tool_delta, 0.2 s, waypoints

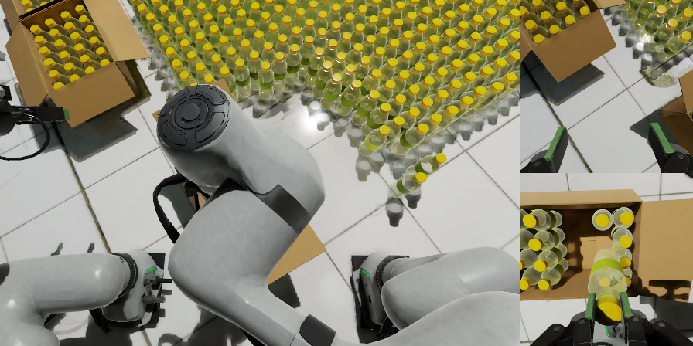R -60 556 120, 2 100 1, 49 0 -87, 30. L -488 527 295, 0 88 48, 100 0 0, 91. Camera 929, -4 96 28, 100 4 0

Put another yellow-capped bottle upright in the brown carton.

R480496497500497499470
